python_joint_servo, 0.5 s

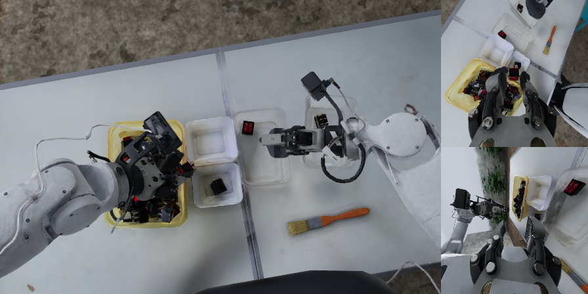R joints -74 -51 71 -88 17 -4 62, 402 -127 175, 24 91 -33, 6 -36 -93, 42. L joints 18 -39 5 -106 14 -10 -26, 376 48 183, 17 -70 -69, -87 -43 22, 23. Camera 204 2 1078, 22 -4 -97, -18 -98 0
right.servo_j([-1.295, -0.884, 1.239, -1.531, 0.296, -0.063, 1.085])
right.gripper.move(0.042)
left.servo_j([0.308, -0.681, 0.092, -1.843, 0.237, -0.167, -0.448])
left.gripper.move(0.023)

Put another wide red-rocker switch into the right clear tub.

right.servo_j([-1.266, -1.032, 1.219, -1.351, 0.415, -0.220, 1.169])
right.gripper.move(0.043)
left.servo_j([0.285, -0.790, 0.065, -1.665, 0.414, -0.450, -0.339])
left.gripper.move(0.009)
